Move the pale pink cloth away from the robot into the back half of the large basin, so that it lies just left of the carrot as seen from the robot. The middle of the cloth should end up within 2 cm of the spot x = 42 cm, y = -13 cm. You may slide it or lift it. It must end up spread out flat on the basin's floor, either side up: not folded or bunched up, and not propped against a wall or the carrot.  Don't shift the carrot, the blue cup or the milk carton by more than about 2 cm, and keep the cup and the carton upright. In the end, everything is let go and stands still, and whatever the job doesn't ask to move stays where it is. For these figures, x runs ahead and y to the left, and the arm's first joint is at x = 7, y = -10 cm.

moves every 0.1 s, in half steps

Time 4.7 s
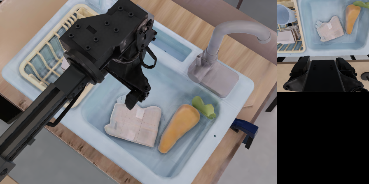C569 R492635303485598488424496564051

R512528497506490496460
R528554502513480489460
R522544498509486491462
R520546496511488493481
R522558500515480489500
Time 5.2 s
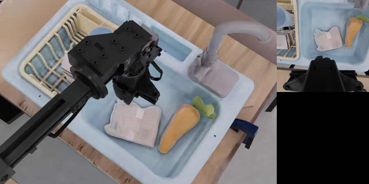C569 R496645304491600496414495551000

R516546497509486491500
R510544497509488493500
R512548501511484491500
R510548499509486491500
R508528501505492494500
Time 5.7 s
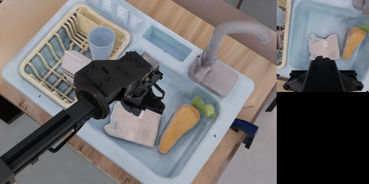C569 R499656303498600503408497539000

R506524502506494496500
R506526503507492493500
R504526500506494496500
R502522502504496498500
R504520504504496498500
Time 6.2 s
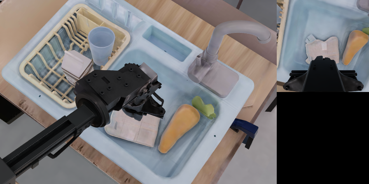C569 R499661303501600506406499534000

R504518504506496496500
R502516502506496496500
R502518502504496498500
R504514504504496498500
R504508504
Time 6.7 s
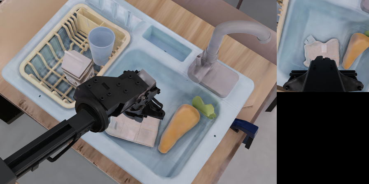C569 R500664303502600509405500530000

R502504504
R502504504
R502506504
R502504502
hold
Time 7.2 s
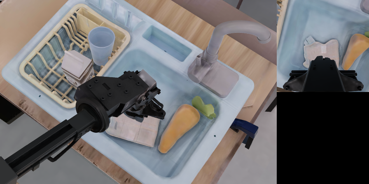C569 R500664303503599510405500530000

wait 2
R495526506500502500500
R487552513500504500500
R487552507
R490534505
R496518504
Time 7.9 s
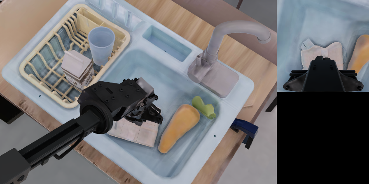C569 R500673304503599510405500532000

R496512502
R503506514500510500500
R510502525500520500500
R515502537500524500500
R517502541498524500500
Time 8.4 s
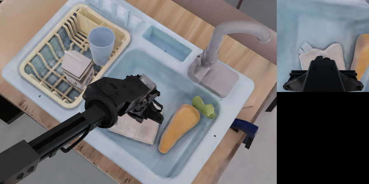C569 R501675308503599510412498548000

R517502541498524500500
R519502541498522500500
R519504539498520500500
R519504539498518500500
R510504527498510500500
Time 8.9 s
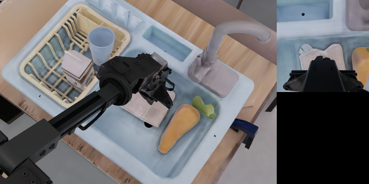C569 R507675316505599510423498564000

R503502516
R499492508
R498480506
R498462506
R498444506
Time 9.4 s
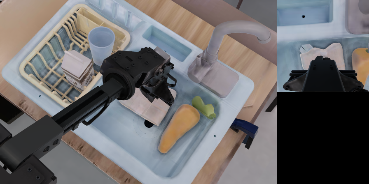C569 R506673316502600507424498565000

R501456508
R501472508
R498486506
R498488504
R498488504
R498488504
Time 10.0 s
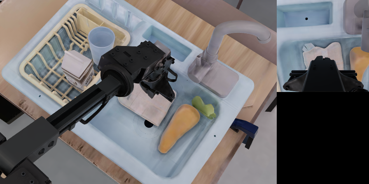C569 R506670317503600507424498565000

R500490504
R500494502
hold
hold
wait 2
R498470496500500500540
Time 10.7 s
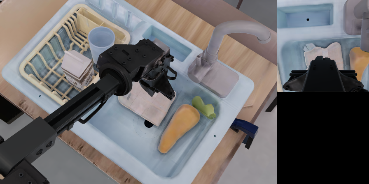C569 R506668317503600507423498564005

R493442493500500500540
R489424485502500498540
R482426477502500498521
R477434468502500498508
R475438464
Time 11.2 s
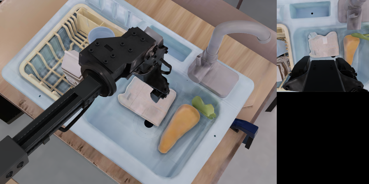C569 R502651312504600508423498564050

R482462475
R495488490
R500504498
R500506498
R500506496
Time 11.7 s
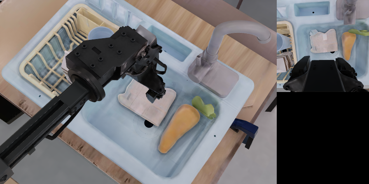C569 R501647311506599510423498564050

R500506496
R500504498
hold
hold
hold
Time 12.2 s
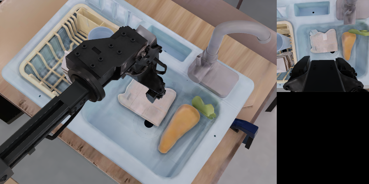C569 R501647311506599510423498564050

hold
hold
hold
hold
hold
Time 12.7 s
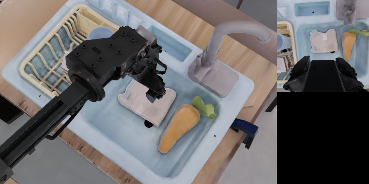C569 R501647311506599510423498564050

done
